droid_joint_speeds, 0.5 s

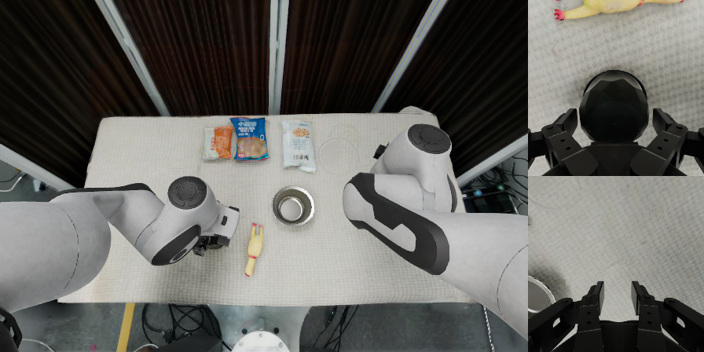R joints -5 5 8 -138 -2 143 -19, 491 -225 131, 0 -1 -100, -37 -93 1, 32. L joints -125 -12 123 -156 36 159 19, 388 192 47, 1 3 -100, -99 17 -1, 85. Camera 205 28 878, 41 3 -91, 10 -99 1

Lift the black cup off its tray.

[0.00, 0.00, 0.00, 0.00, 0.00, 0.00, 0.00, 0.63, 0.01, -0.01, -0.02, 0.01, -0.01, -0.02, 0.01, 0.00]
